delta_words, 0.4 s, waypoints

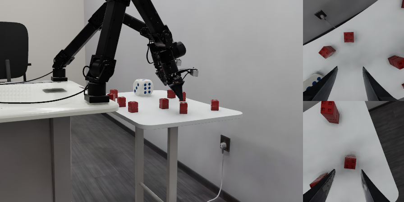R 114 222 1324, 34 94 2, 6 -1 -100, 56. L 67 197 1587, 29 96 -1, -5 1 -100, 57. Camera 290, 0 18 98, 100 -1 0

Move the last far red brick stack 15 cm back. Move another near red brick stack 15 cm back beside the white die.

R left 53 up 23 away 45 tipnear 1 ccw 12 tipleft 1 open 1 L left 165 up 3 near 26 cw 5 tipright 1 open 1
